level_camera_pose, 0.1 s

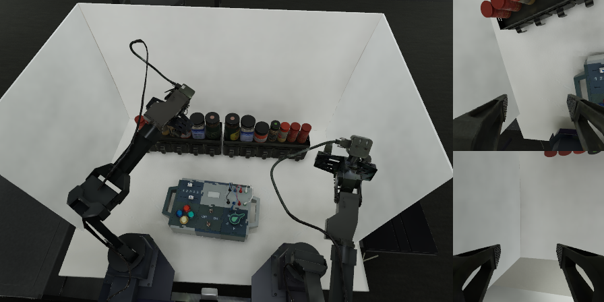R 345 634 416, 29 31 90, -95 0 31, 66. L -210 695 543, -39 89 24, 82 46 -36, 66. Camera 1096, 0 84 54, 100 0 0
R586658354529531590405500531066 L447674386461589524582546464066

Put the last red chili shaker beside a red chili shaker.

R586658354529531590405500531067 L458664372461579547585551484067
